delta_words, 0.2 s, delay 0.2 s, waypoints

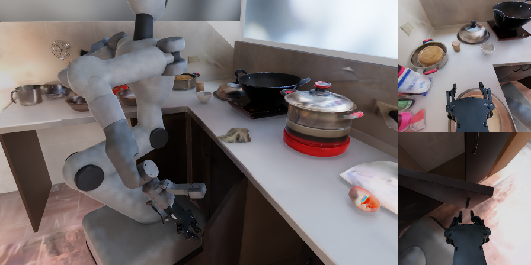R -13 625 589, 62 78 -12, -20 1 -98, 25. L -318 309 1616, 76 60 27, 32 2 -95, 70. Camera 501, 0 42 91, 100 0 0

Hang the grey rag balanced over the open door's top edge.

R left 3 up 25 away 1 tipaway 4 ccw 4 tipright 1 open 1
